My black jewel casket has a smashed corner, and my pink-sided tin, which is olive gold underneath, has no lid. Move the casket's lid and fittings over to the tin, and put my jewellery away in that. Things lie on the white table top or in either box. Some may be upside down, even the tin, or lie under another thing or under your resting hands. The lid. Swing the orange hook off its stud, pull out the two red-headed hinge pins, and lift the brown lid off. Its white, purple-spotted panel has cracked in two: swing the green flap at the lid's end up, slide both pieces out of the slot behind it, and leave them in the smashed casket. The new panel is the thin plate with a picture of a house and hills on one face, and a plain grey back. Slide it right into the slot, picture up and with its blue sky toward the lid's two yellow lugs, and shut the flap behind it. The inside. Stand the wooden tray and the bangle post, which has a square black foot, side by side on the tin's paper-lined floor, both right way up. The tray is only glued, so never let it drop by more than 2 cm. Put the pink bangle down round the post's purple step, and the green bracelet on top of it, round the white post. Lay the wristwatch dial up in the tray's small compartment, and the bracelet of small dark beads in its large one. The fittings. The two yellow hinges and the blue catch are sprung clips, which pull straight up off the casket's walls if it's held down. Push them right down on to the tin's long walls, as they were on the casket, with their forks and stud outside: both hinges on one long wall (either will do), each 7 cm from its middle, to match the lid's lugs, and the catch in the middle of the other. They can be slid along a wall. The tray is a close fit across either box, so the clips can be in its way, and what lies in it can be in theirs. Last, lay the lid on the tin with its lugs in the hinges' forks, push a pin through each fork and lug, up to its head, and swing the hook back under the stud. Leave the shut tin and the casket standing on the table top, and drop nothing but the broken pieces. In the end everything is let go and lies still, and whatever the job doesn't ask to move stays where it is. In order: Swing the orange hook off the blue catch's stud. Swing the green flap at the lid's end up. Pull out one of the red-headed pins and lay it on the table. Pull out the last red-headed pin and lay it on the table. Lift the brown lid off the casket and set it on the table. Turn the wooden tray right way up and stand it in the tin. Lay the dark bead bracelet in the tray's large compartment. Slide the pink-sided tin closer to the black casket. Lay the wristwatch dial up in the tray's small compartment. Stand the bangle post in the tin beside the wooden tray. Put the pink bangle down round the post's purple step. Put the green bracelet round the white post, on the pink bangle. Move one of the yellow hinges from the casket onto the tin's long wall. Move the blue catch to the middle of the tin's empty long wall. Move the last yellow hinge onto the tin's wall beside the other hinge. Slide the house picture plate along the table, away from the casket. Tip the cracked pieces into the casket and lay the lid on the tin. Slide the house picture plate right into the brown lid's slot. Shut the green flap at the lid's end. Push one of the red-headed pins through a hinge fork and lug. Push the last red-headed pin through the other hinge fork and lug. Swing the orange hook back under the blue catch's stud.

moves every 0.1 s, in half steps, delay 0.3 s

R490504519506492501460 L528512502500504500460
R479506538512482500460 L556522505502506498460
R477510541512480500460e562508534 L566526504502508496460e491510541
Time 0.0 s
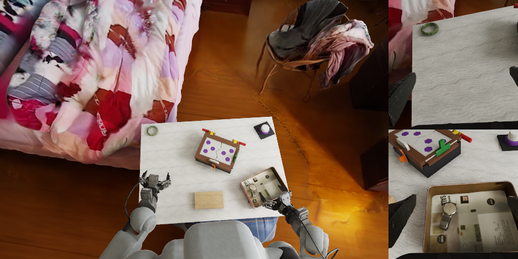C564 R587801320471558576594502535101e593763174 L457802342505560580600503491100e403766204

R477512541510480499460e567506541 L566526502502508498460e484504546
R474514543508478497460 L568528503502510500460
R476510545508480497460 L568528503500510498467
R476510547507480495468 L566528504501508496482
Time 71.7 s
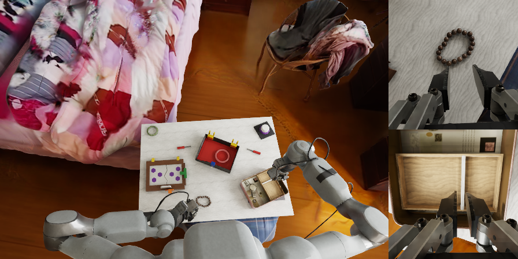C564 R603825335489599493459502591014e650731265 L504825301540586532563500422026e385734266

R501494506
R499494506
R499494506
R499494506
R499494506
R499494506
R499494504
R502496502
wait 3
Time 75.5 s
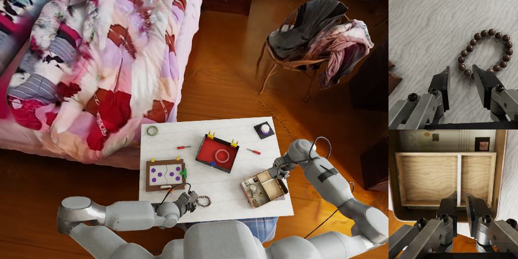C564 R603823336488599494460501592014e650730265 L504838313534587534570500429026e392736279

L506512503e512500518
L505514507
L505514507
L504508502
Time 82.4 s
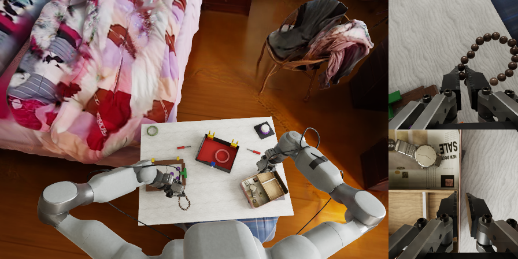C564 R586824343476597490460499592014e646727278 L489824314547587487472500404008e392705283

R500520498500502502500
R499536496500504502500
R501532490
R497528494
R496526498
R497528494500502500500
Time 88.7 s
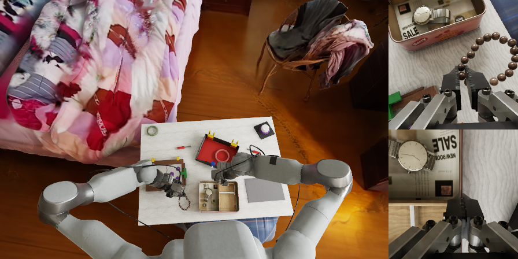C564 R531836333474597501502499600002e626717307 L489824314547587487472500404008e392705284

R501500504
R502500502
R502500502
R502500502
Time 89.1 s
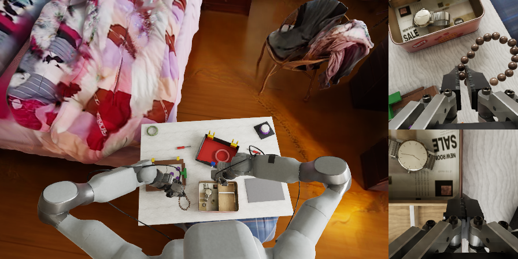C564 R531838333474596502502499600002e624715309 L489824314547587486472500404008e392705284

R502500502
R502500502
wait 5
R502500502502502500516
R502500502502502500516
R500500500500500500514
R497500496
R497500496
R497500496
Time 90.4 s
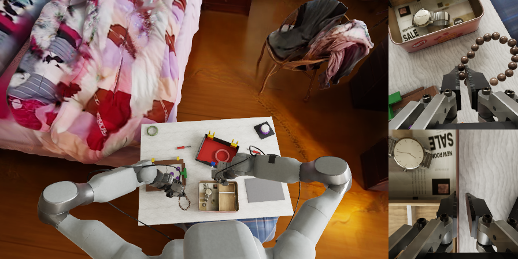C564 R531838334474597503503498600015e624715308 L489824314547587487472500404008e392705284

R496500498
R504470497
R513442496
R514424502
R514422500e517436480
R506452501e505452491
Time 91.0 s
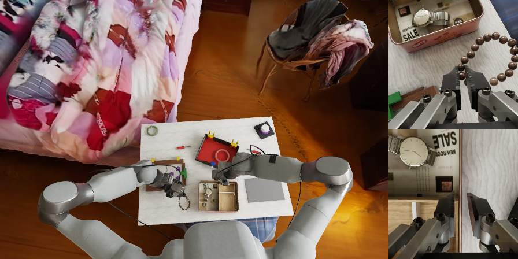C564 R533835334475597502503499600018e625713307 L489824314547587487472500404008e392705284

R502482500
R499500494
R495498495
R494498497
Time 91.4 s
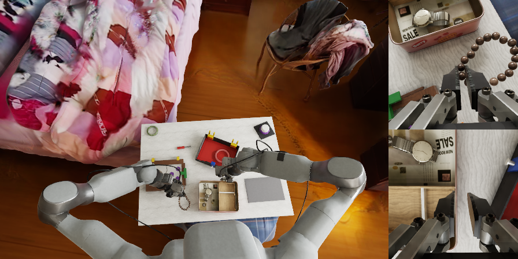C564 R535823334475597503503498600018e628704304 L489824314547587487472500404008e392705284

hold
hold
hold
hold
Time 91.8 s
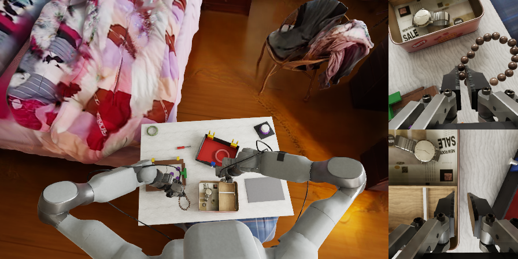C564 R535823334475597502503498600018e629704304 L489824314547587487472500404008e392705284

R520500521502508502540 L524500499500496502493
R541502544501514504540 L550500500498490502493
R555504555501518504529 L567498496498490500493
R539502539502512502510e505478491 L543500497
R539502539502512502500e503474492 L545500496500494500493
R550502549504514502500 L556502501500490500493
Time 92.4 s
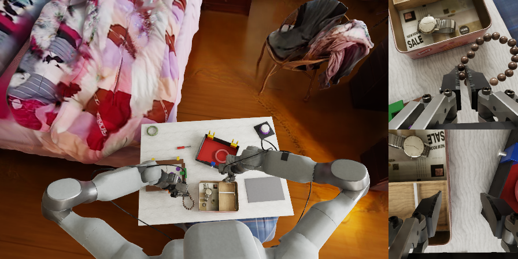C564 R540823339472596504509498600052e631704302 L495824315547587488477500403008e394706287

R559504556504518502500 L569502495498490498493e523532529
R540502535502512502500 L545502498498494500493e514526518
R538502537501512504500 L547502498498494500493
R547504544501516504500e505492493 L558502501500490500493
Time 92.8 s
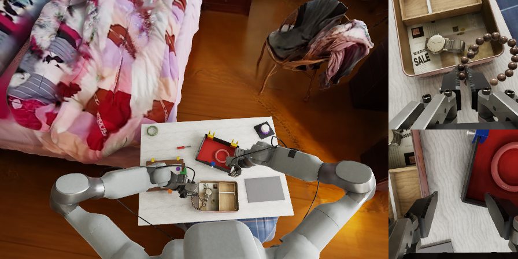C564 R548824348470595509518497598057e633701299 L506824315548587491483500402008e398708292

R558506554502520502500e505492493 L567502498500490500493
R541502540502512500500 L545502496498494500493
R539502539502512502500 L545502498498494500493
R547504544501514504500 L554504503500490500493
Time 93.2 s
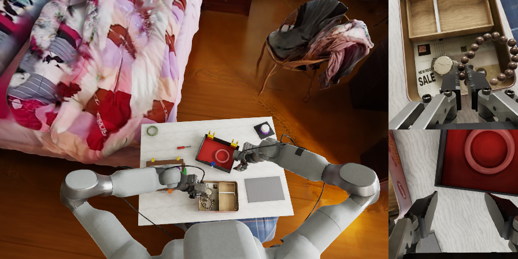C564 R556824356468594513528496596057e635702296 L517825315548588494489499401008e403713297

R558506554501518504500 L566502500500490500493e550510539
R540504535502512502500 L545502498498492500493e542492532
R540502535502512502500 L540504501500494502493
R545504544501514504500 L550506504500490502493
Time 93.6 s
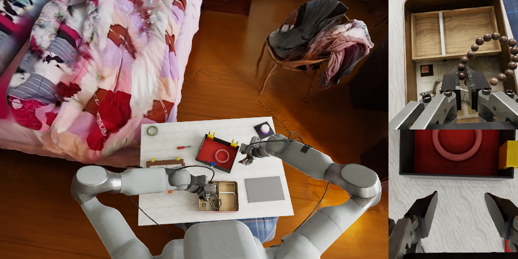C564 R564825365468593517537496593057e636702295 L528825315548587496495498400008e410717303

R557504556501518504500 L566504500500490500493
R542504536502512502500 L544502500500492500493e549488528
R542504536502512502500 L518500500e535464523
R547504544501516504500 L495504507
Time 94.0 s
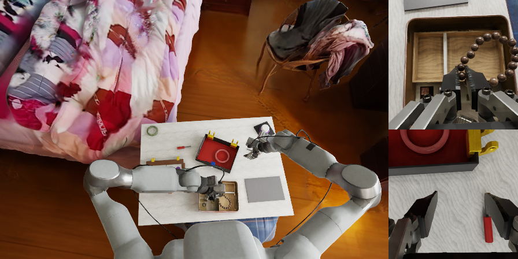C564 R572825374467592521546496589057e637704295 L538825315548588499502498400008e418718309

R558506554501518504500 L494504503
R538504535502510502500 Le517470508
R540504535502512502500 Le523462511
R545504544501514504500 L496502503
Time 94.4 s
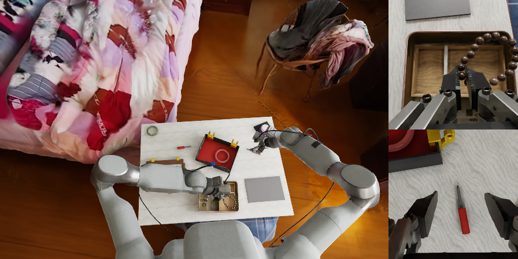C564 R581825382467591526555496584057e637705295 L542825315548588500504498400008e424715313

R558506554501518504500 L496504503
R540504535502512502500
R540504535502512502500e498522504 Le513478506
R545504544501514504500e493528507 Le515474506
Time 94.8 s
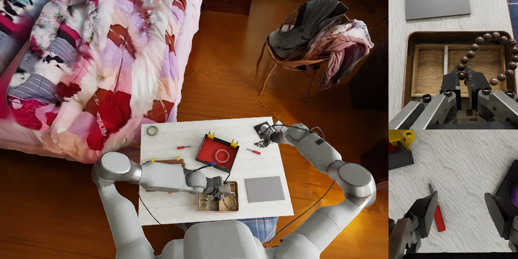C564 R589826391467589530562497578057e636708296 L542825315548588500504498400008e427710314

R554504551501516504500 L495502505
R540504535502512502500 L496502503
R535504529502510500500
R531504526500510502500
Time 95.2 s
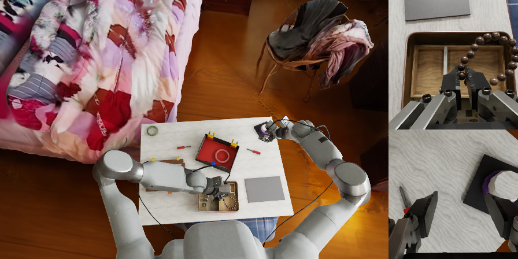C564 R597826400467588534570498572057e634712298 L543825315548588500504498400008e429708315

R527502526500508502500 Le508488503
R526502521502508502500 Le510486503
R520502517502506502500
R517504512
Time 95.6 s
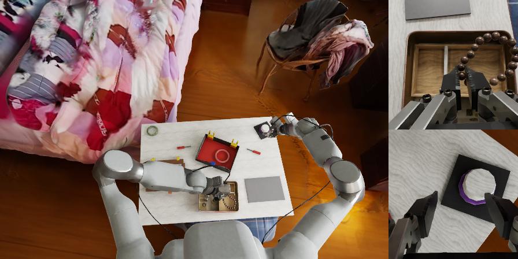C564 R603827406469587537575498567057e632715301 L542825315548588500504498400008e429707315

R511502509500504500500
R511502507
R511502507
R509502507500502502500
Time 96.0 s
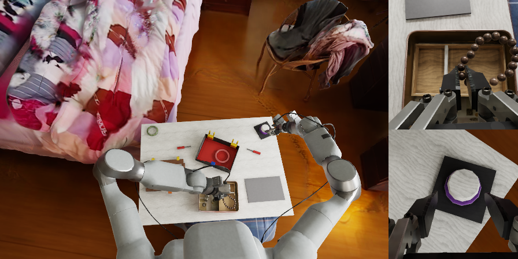C564 R607827409469587539577498564057e631716302 L542825315548588500504498400008e430706315

R509502509500504502500
R507502505
hold
hold
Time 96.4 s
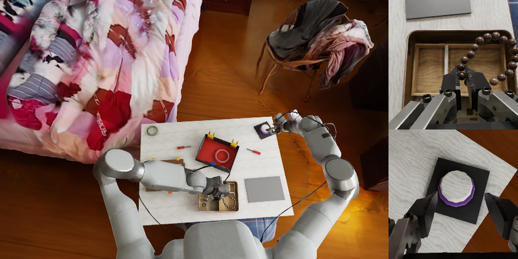C564 R608827411469586540578499562057e630717303 L542826315548588500504498400008e430706315

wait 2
L498514504
L493526505
L492534501
L497534496
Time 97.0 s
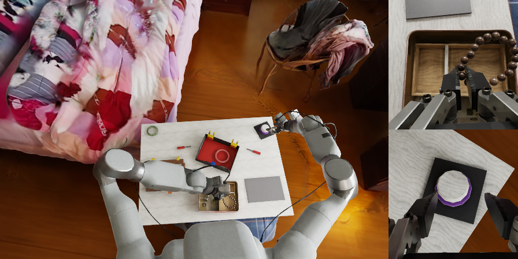C564 R609827412470586540579499562057e630718303 L542826316548588500504498400008e430706315

L499532496
L501528496
L500518498
L500514498e494522497
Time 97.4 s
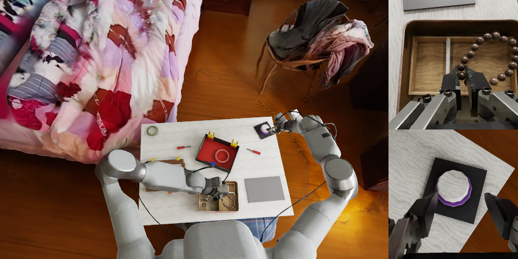C564 R609827412470586540579499562057e630718303 L541832316548588500504498400008e431709316

L500514498e492524497
L501514496
L500512498
L500514500
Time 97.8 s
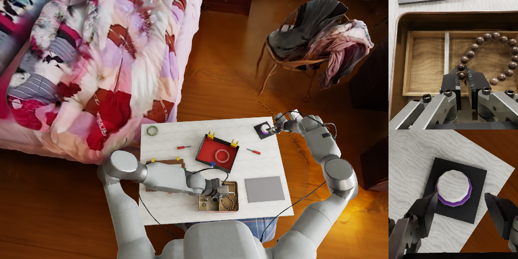C564 R609827412470586540579499562057e630718303 L541836316548588500504498400008e432713316

L500514498
L498510498
hold
hold
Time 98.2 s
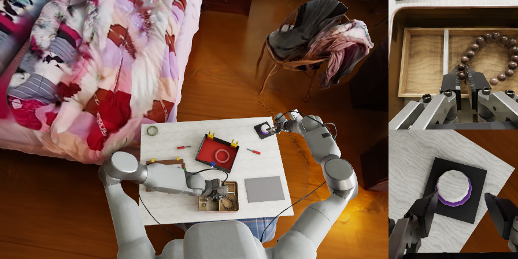C564 R609827412470586540579499562057e630718303 L541838316548588500504498400008e431715316

hold
hold
L500500498500500500514
L500500498500500500510
L500500498500500500507
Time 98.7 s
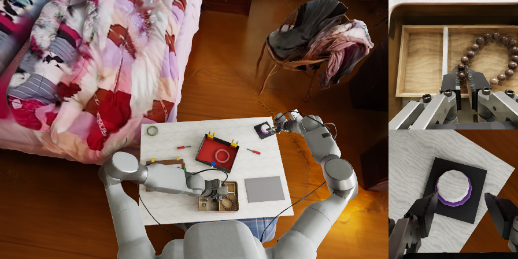C564 R609827412470586540579499562057e630718303 L541839316548588500504498400008e432716316

hold
hold
hold
L500484500
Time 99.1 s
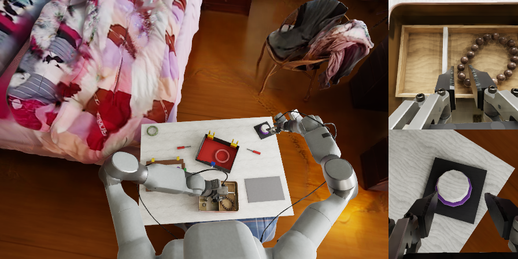C564 R609827412470586540579499562057e630718303 L541839316548588500504498400016e431716316

L500468502
L494452503
L486444502
L482442502
L484442502
L490464501
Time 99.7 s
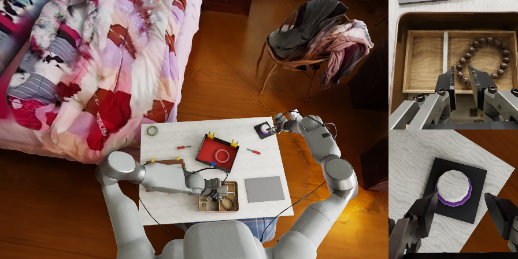C564 R609827412470586540579499562057e630718303 L540833315548588500504498400016e429712315

L498486500
hold
hold
hold
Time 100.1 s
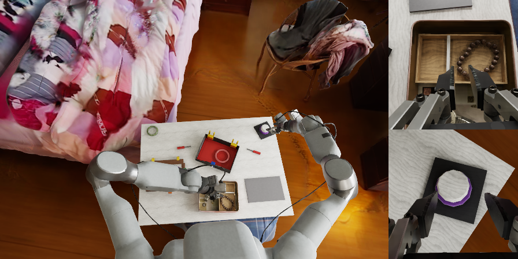C564 R609827412470586540579499562057e630718303 L537824316548588500504498400016e425705313

L490500497500484502511
L480502495498468502511
L478504485498466502508
L480504485498466502500e483516492
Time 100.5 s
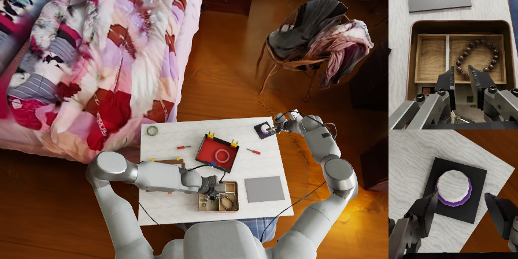C564 R609827412470586540579499562057e630718303 L537824316548588502507498400018e424706312

L482502482498464502500e489516495
L478504485498464502500
L480504483496466501500
L479502487498464502500
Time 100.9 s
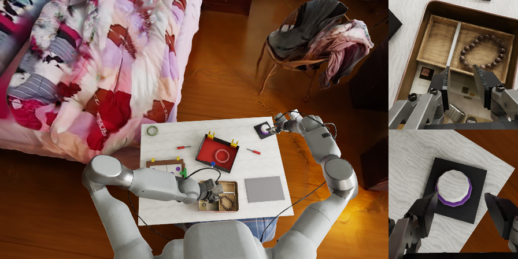C564 R609827412470586540579499562057e630718303 L532825315544589514533498406026e420710310

L481502488500464500500
L482504484498464500500
L480504485496464501500
L481502488498464502500
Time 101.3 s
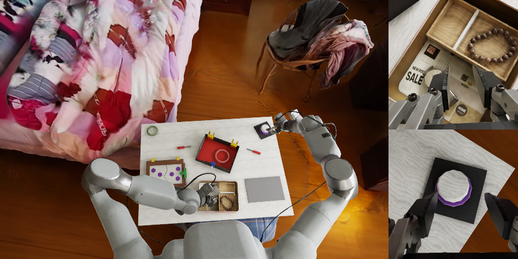C564 R609827412470586540579499562057e630718303 L527826314537590524557499418027e418716309

L483502488500464502500e507556495
L484504484498464502500e507558493
L494504487496480499500
L495502491498482500500
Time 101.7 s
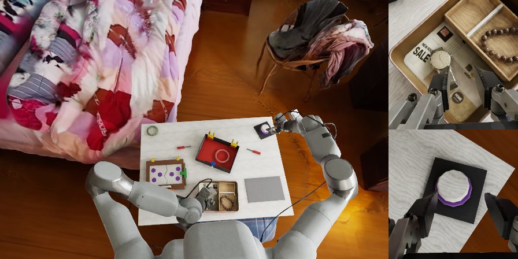C564 R609827412470586540579499562057e630718303 L522826313527591533578500437027e418723308

L486502496500476500500
L489502491498478500500
L489502493498478502500
L491502495500478500500
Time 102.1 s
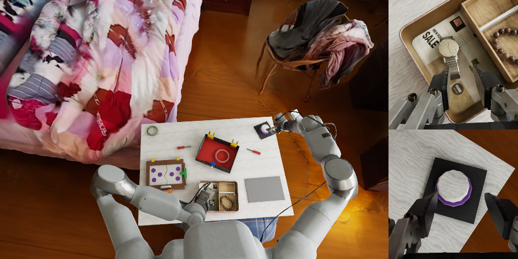C564 R609827412470586540579499562058e630718303 L519827311520591536588500453027e419731307

L491504493500480500500e525502513
L493502495498484500500e526488517
L496500499500494502500
hold
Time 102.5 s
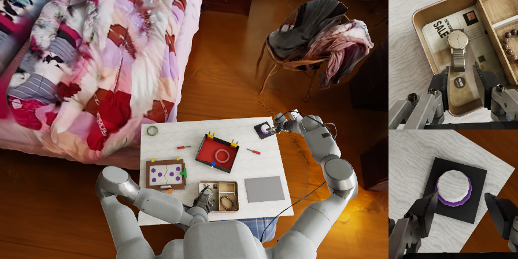C564 R609827412470586540579499562058e630718303 L516828310513591538595500468027e422735308

hold
hold
hold
hold
